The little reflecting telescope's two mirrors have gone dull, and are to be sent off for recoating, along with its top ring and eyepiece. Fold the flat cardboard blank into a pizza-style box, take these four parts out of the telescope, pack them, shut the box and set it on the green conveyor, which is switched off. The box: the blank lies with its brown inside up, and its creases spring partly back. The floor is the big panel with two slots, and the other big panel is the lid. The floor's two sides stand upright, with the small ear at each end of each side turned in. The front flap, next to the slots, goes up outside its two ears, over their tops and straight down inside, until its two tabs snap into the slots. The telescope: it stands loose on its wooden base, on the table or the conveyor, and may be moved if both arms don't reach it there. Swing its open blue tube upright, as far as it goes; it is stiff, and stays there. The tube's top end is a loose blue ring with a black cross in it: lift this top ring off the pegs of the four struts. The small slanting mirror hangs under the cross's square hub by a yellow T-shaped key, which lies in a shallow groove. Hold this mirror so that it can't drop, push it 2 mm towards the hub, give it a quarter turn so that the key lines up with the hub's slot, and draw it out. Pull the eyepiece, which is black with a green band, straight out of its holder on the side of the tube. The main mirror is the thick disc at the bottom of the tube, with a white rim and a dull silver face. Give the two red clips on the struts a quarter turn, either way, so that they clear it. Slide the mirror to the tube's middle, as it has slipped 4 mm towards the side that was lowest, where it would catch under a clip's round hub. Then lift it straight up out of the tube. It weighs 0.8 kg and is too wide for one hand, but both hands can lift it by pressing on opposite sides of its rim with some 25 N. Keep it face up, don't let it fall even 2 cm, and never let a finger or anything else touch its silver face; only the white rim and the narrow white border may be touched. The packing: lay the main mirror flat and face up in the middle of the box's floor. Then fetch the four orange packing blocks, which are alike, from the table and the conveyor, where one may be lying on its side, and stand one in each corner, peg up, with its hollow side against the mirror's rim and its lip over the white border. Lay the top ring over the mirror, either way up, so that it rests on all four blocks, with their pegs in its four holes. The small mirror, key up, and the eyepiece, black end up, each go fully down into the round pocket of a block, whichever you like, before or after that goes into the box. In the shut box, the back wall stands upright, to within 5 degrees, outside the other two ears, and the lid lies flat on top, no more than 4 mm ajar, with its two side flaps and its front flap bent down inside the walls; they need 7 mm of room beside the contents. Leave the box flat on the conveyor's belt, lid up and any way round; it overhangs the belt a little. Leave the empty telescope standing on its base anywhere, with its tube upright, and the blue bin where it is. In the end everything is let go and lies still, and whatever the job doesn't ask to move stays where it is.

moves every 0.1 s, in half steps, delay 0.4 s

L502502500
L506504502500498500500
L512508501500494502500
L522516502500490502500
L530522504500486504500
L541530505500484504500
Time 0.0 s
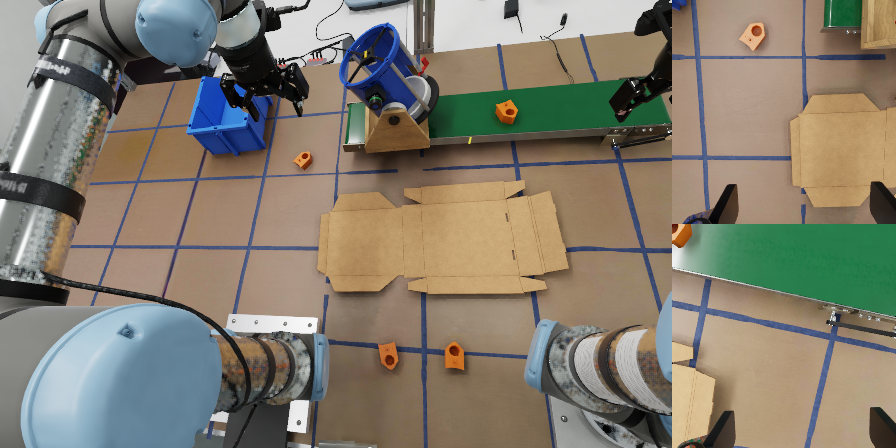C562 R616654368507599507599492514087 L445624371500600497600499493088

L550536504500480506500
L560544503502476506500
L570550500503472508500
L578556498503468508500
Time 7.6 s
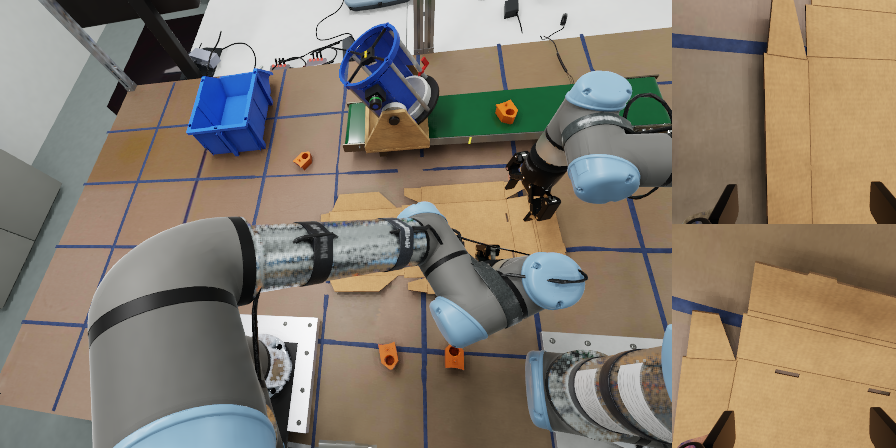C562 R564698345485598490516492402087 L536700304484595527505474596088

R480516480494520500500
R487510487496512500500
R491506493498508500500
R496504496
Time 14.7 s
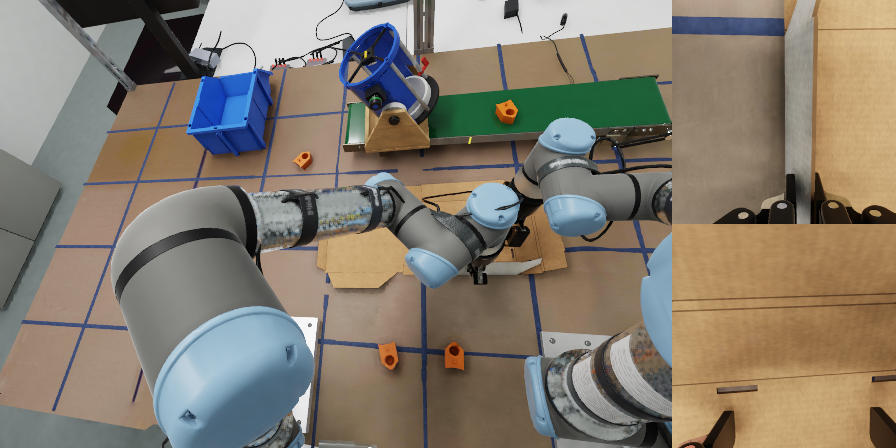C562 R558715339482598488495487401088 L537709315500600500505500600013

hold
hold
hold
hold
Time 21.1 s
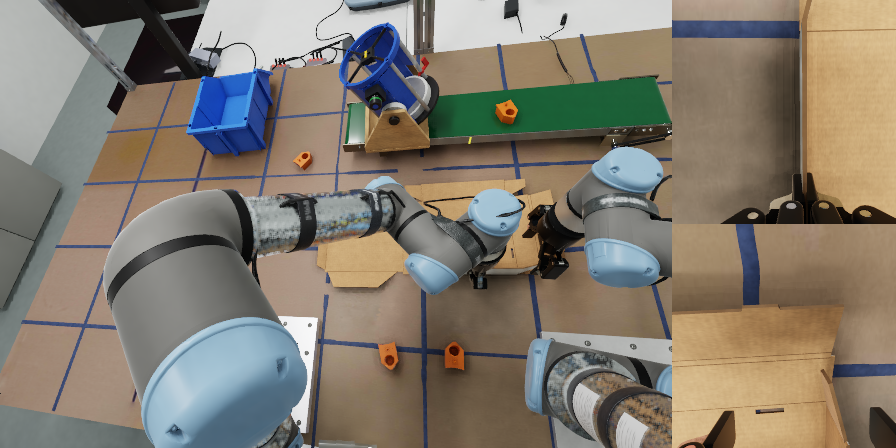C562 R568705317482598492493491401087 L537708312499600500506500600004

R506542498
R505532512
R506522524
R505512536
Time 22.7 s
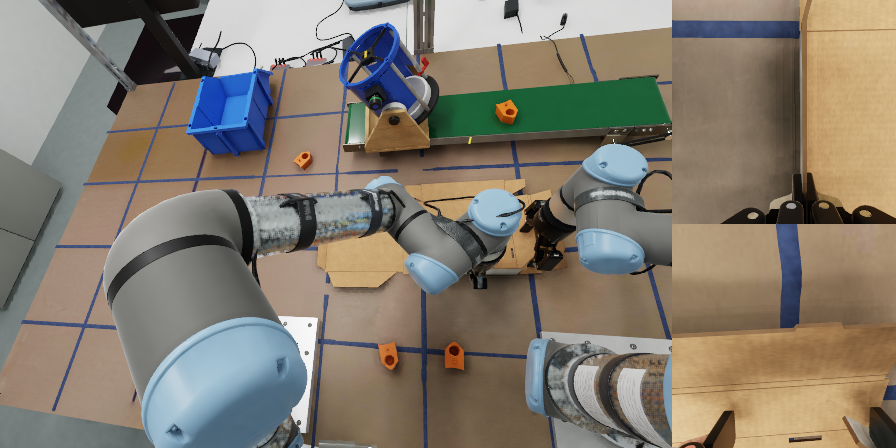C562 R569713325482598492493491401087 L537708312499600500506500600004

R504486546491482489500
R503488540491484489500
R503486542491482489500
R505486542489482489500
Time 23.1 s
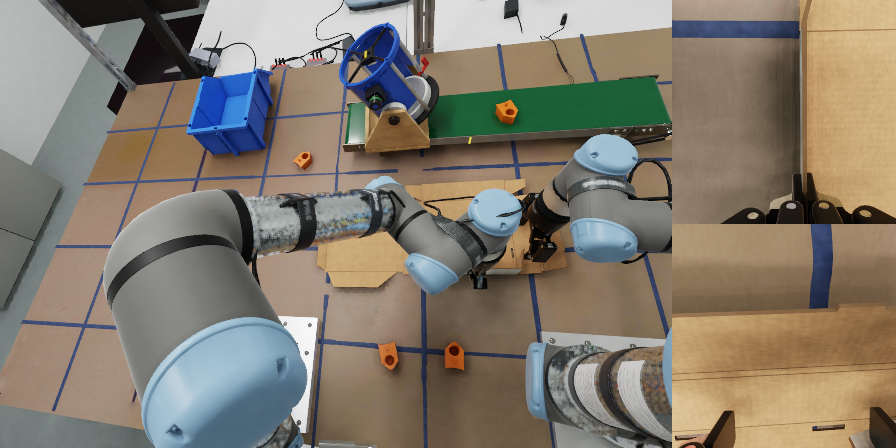C562 R568712329483598491495490401087 L537708312499600500506500600004

R506486544489480487500
R506484546489480487500
R505486542491482489500
R505486542491482489500
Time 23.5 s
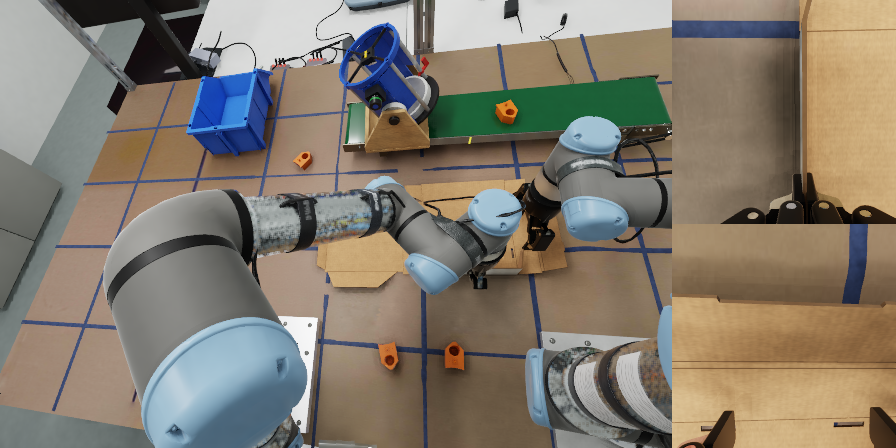C562 R568711335489598486503486401087 L537708312499600500506500600004

R505486542489482489500
R506486544489482487500
R506484546489480487500
R505486542491482489500
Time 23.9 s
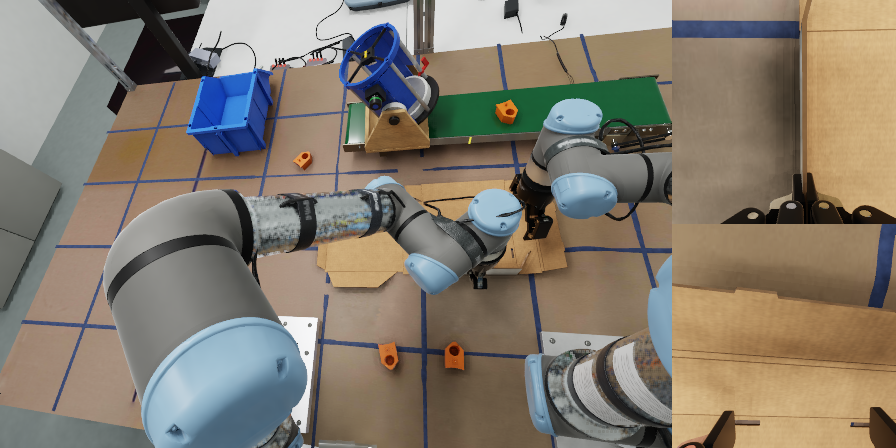C562 R569709340495598481510481402087 L537708312499600500506500600004

R501490542493488493500
R498494544496492494500
R494498547
R490500549
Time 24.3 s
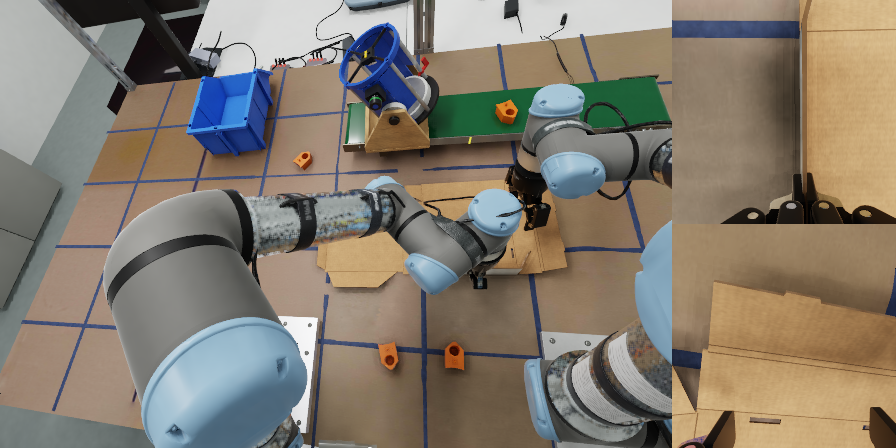C562 R569708344501597477515477404087 L537708312499600500506500600004

R490500549
R490500549
R490502549
R490502549
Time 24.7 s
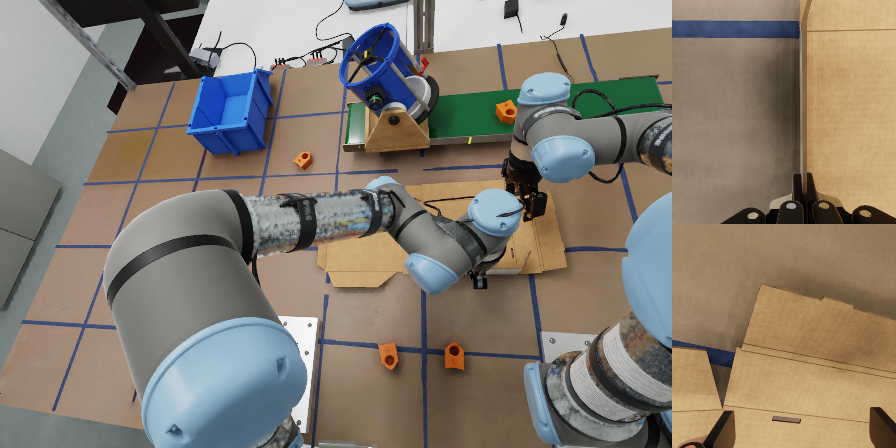C562 R569707349505597475519474405087 L537708312499600500506500600004

R488502549
R488502549
R489502543
R491504537
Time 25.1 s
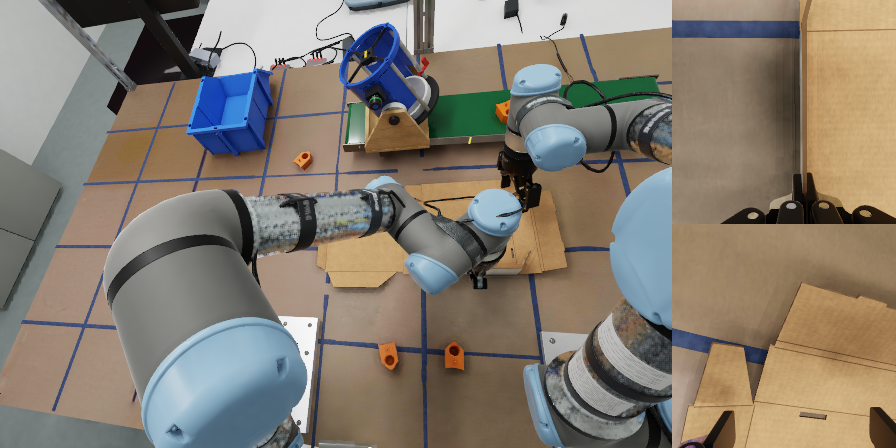C562 R568707356505597475519474405087 L537708312499600500506500600004

R494510529
R496514520
R497522512
R498528506
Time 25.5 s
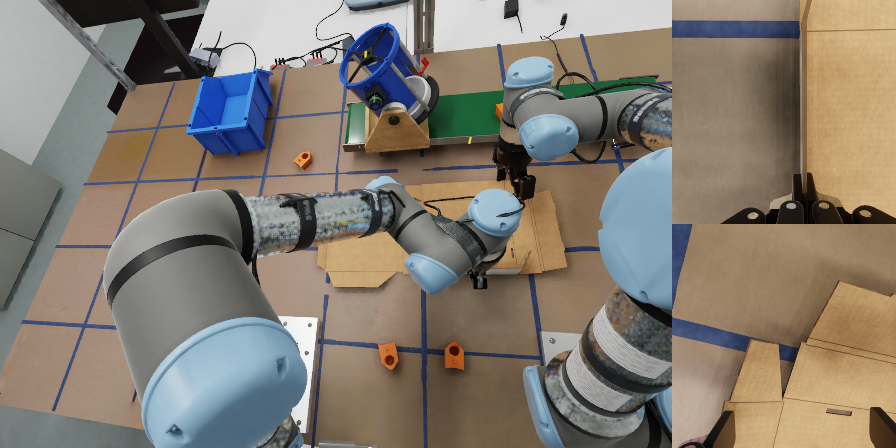C562 R566708360505597475519474405087 L537708312499600500506500600004

R498530502
R498530500
R499522492
R499514488
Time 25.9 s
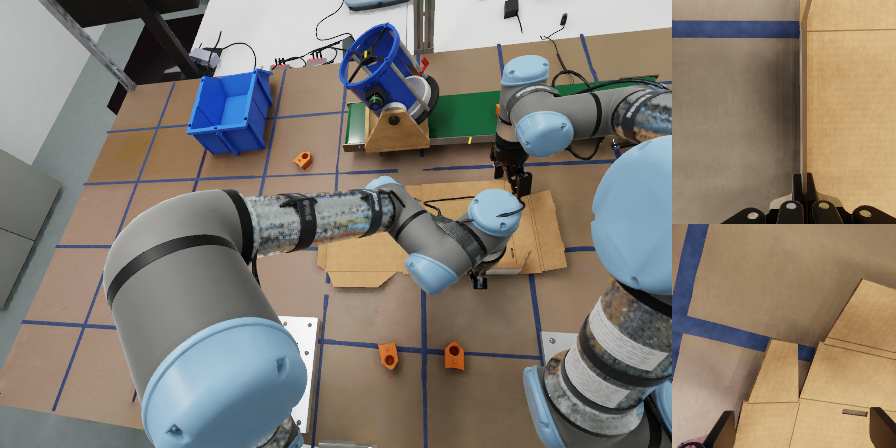C562 R566710363505597474519474405087 L537708312499600500506500600004

R499498484
R499482482
R499476484
R498470480
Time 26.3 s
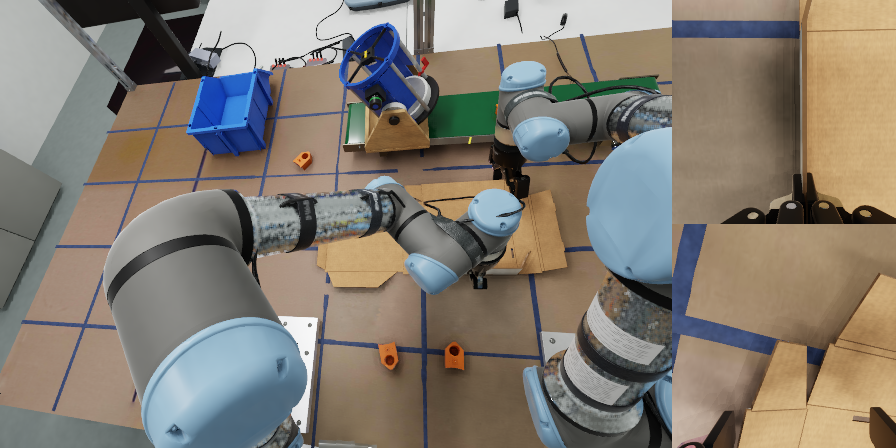C562 R566713363505597475519474405087 L537708312499600500506500600004

R498470474
R498472474
R498478478
R499486486
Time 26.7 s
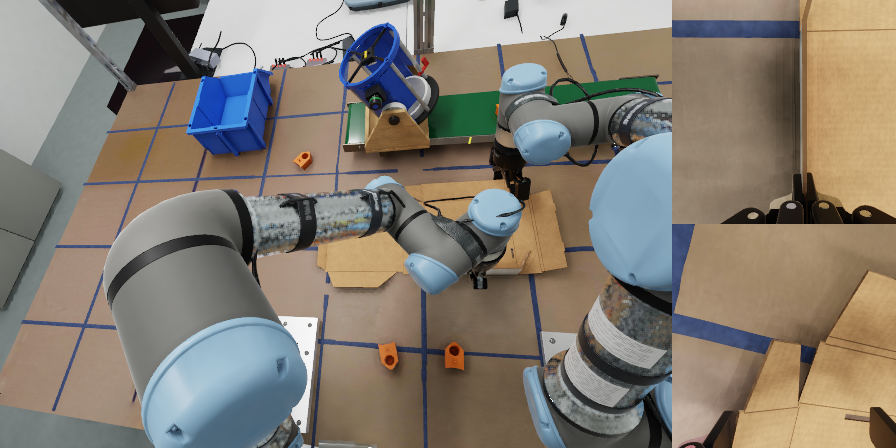C562 R566712361505597475519474405087 L537708312499600500506500600004

R499490492
R500494496
R500496498
hold
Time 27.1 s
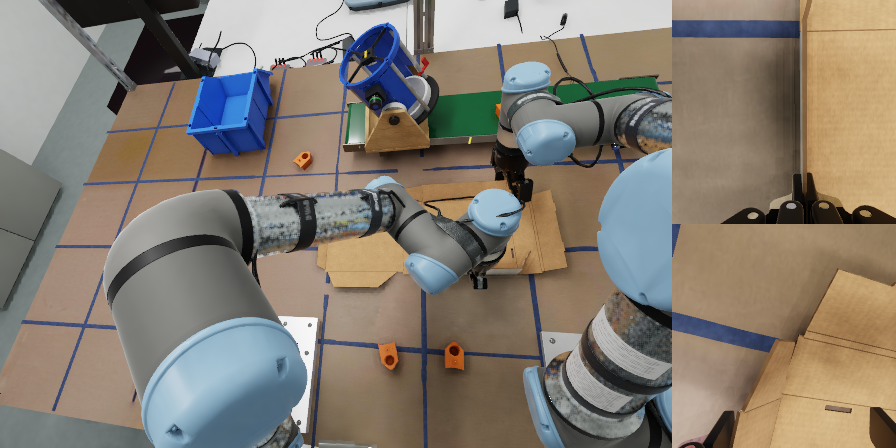C562 R565709358505597475519474405087 L537708312499600500506500600004

hold
hold
hold
hold
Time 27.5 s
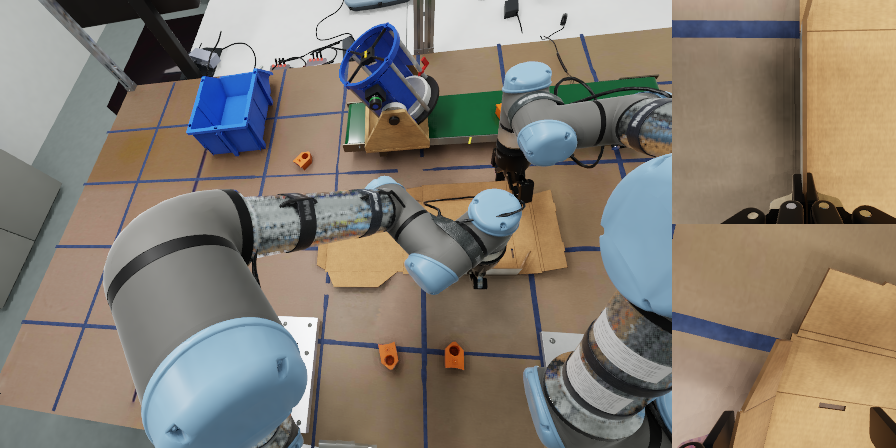C562 R565708358505597474519474405087 L537708312499600500506500600004

hold
R507498509496500500500
R512494519494500498500
R516492525492500499500
R518494527492500499500
R520494524492500499500
R520498518492498501500
R521498514494496504500
R529500510493492511500
R537502507493488515500
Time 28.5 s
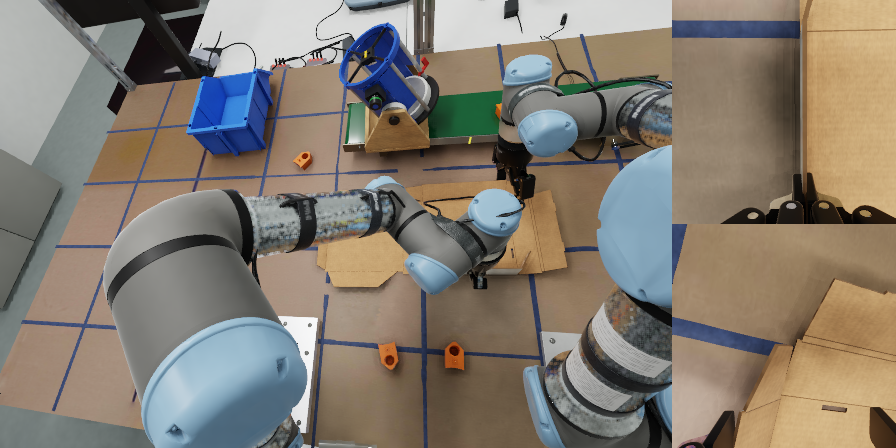C562 R567707360506596471519471406087 L537708312499600500506500600004

R543502507492486519500
R541502505493486519500
R543502505494484521500
R544502502492484521500
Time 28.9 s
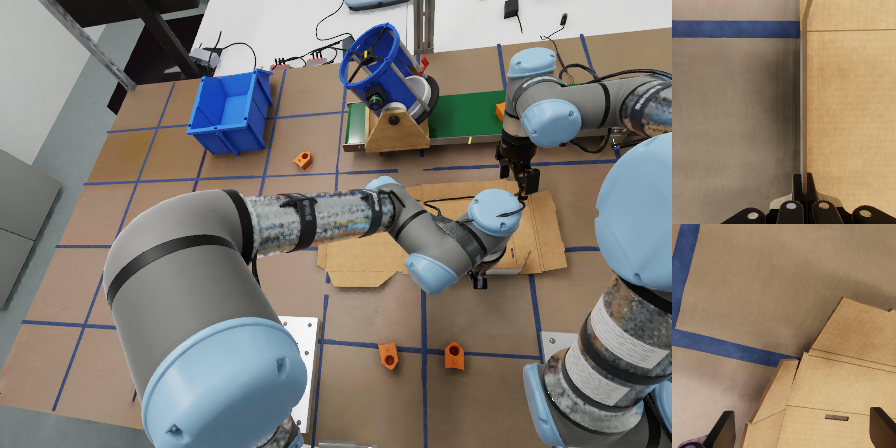C562 R570707361504595469522469408087 L537708312499600500506500600004

R546504502492484521500
R544504502492484521500
R544504502492484521500
R546502502492484521500
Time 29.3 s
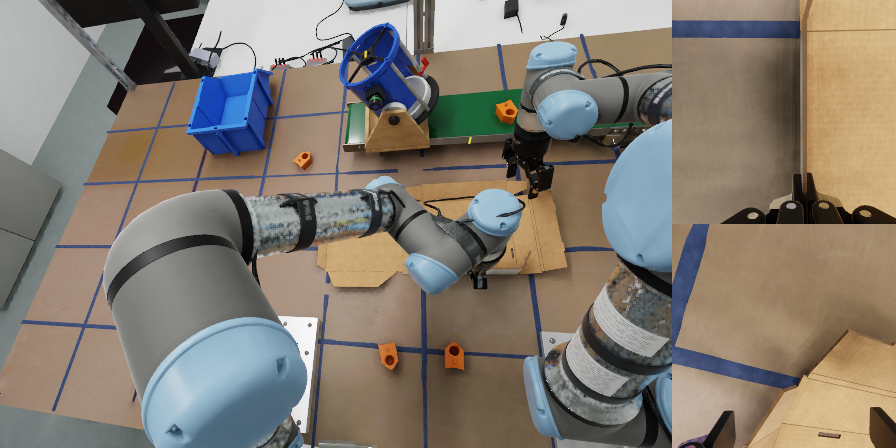C562 R574707362499594466529468410087 L537708312499600500506500600004

R548502502492484523500
R544502502494484521500
R538504503493486519500
R530506504495488514500
